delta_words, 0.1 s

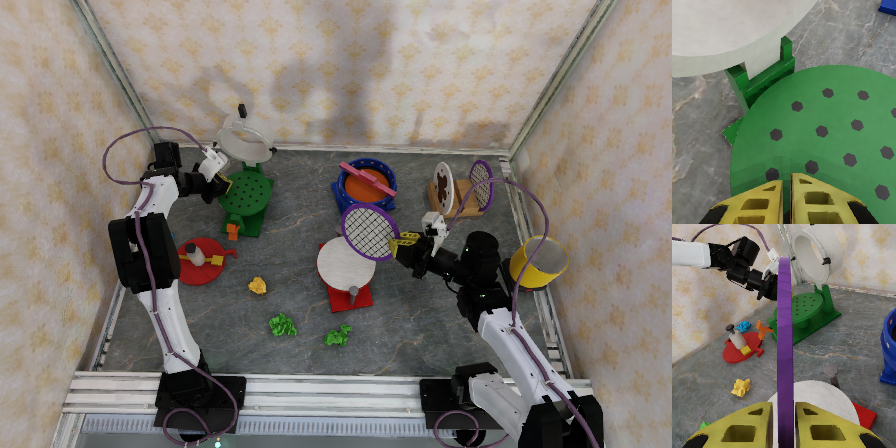R 140 752 390, -84 17 52, 54 34 77, 6. L -286 903 648, 57 65 50, 66 0 -75, 0. Camera 995, 2 87 50, 100 -2 0

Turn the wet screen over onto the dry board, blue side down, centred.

R right 14 down 9 near 28 tipnear 21 ccw 4 tipleft 13 close 6
